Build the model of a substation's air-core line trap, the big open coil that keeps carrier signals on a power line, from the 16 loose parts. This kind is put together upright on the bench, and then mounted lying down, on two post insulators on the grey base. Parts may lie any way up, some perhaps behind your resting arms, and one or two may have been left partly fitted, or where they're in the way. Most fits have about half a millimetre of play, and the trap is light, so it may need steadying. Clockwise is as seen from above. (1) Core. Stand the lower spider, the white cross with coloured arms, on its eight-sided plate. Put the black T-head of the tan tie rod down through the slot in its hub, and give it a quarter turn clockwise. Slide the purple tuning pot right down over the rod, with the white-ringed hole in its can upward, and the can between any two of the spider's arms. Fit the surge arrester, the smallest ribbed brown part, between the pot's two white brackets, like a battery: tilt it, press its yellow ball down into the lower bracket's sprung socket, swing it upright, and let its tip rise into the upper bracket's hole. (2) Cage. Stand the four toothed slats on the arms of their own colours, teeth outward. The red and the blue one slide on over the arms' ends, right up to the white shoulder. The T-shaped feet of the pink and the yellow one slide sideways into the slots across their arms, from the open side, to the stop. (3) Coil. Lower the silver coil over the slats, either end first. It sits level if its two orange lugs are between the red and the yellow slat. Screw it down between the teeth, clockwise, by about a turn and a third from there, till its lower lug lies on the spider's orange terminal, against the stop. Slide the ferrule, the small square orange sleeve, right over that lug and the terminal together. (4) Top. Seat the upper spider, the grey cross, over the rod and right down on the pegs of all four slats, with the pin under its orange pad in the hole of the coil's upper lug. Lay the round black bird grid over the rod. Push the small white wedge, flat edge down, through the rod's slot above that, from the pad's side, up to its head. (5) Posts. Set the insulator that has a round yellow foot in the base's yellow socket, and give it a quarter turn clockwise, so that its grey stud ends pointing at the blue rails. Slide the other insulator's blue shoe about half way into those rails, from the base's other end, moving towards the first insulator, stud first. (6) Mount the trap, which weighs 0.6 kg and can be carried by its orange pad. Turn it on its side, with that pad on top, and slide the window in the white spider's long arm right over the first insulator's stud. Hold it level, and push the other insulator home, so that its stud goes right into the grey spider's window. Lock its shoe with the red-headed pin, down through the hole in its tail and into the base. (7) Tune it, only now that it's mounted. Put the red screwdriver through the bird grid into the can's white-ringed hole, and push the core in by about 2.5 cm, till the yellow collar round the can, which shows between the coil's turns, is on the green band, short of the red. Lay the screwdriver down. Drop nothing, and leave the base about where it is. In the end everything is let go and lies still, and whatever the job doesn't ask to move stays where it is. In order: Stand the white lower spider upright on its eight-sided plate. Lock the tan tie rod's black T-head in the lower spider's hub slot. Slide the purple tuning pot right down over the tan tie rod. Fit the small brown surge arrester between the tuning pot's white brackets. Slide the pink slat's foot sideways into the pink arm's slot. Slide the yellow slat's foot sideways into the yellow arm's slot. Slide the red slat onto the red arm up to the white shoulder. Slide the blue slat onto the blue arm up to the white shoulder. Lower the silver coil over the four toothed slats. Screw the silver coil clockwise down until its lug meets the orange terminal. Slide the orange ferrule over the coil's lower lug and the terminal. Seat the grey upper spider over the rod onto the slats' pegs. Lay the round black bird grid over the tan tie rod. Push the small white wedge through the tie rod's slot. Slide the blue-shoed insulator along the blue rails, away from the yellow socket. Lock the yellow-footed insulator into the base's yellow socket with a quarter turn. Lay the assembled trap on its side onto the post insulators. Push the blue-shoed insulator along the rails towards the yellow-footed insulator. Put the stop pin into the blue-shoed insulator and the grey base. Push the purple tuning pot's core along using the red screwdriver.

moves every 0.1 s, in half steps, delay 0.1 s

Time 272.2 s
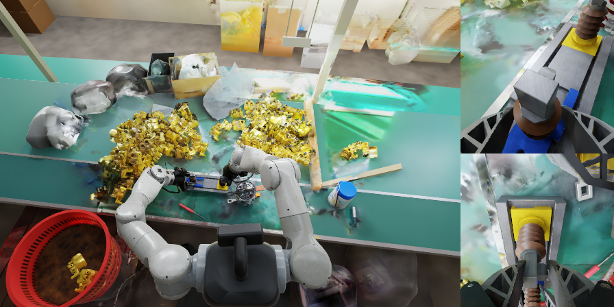C557 R484800403459591504489499401025e538687350 L445815409565571528539500408048e404727324

R504502499
R504502499
hold
hold
hold
hold
R503504499
R502506501
R502508501
R500508500
R498504499
hold
hold
hold
hold
R498504499
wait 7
R498504499503502499490
R499504497507504498490
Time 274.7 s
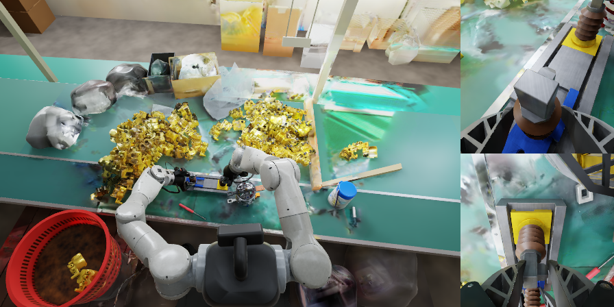C557 R484801403459591504489499401025e538688350 L445815409565571528539500408048e404727324

R497504497504516499490
R498504499500528500490
R498504499500538500490
R497504497500546500490
R497504497500548500490
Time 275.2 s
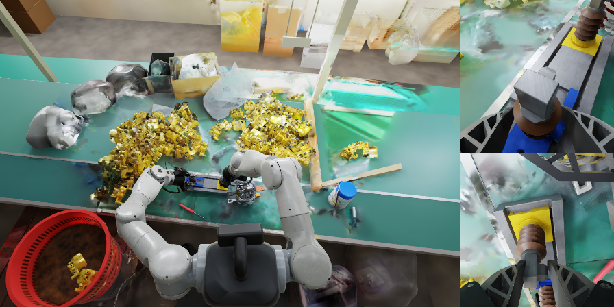C557 R484801403462591515466501406025e538684349 L445815409565571528539500408048e404727324

R499504497500546500490
R499504497500546500490
R499504497498548499490
R499504497498548499490
R499504497500546500490
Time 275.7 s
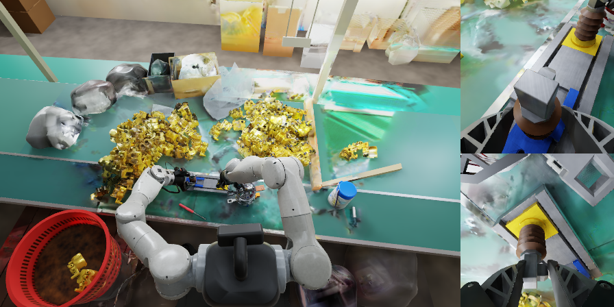C557 R484801404471591530429501430025e539682349 L445815409565571528539500408048e404727324

R497504497500546500490
R497504497498546499490
R497504497497546501490
R497504497499548502490
R497504497500546500490
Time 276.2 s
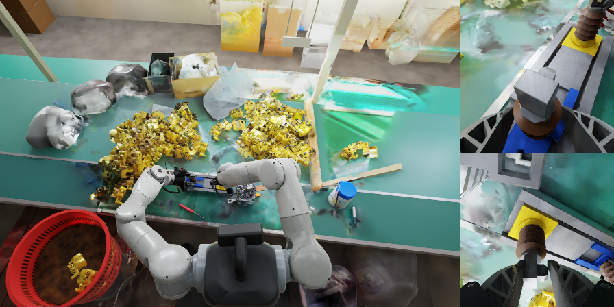C557 R484801404486591539406500467025e537684349 L445815409565571528539500408048e404727324

R497504497498542499490
R497504497497536501490e496524505
R497504497497530501490e498524506
R497504497497526501490
R497504495499522502490
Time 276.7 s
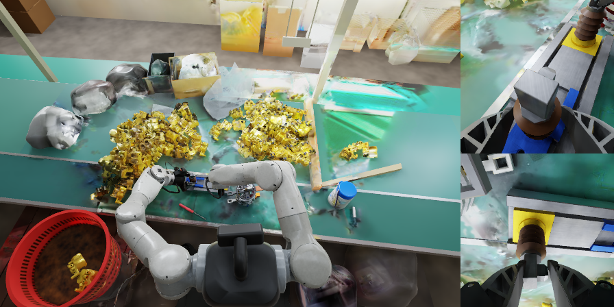C557 R484801405500591542400500500025e535689349 L445815409565571528539500408048e404727324

R497504495499522502490
R497504495497522501490
R497504495498516499490
R497504497498512499490
R497504497497508501490e505514504
